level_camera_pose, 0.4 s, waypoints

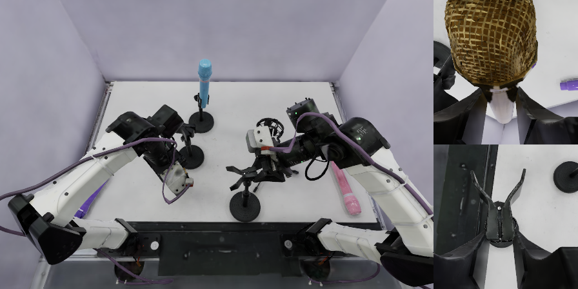R 96 544 242, -80 60 -9, -13 -1 99, 29. L -160 642 332, 15 98 10, -74 18 -64, 33. Camera 858, 0 86 52, 100 0 0
R524636311420560491487499599029 L460661333515598510426518436033

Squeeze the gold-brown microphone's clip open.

R520638311415551489482493598000 L453691329468595505409471469000
